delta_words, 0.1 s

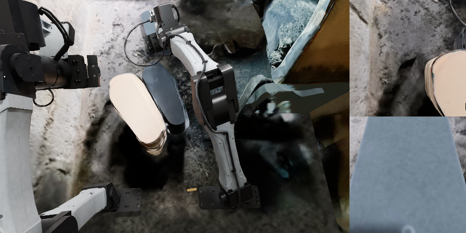R -51 669 548, -25 78 58, 92 1 39, 90. L -235 429 255, -4 86 50, 100 1 6, 97. Camera 717, 1 95 32, 100 -1 0

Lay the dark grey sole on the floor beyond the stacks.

R right 2 down 17 away 9 tipaway 1 cw 1 close 41 L down 1 away 2 tipaway 0 open 1
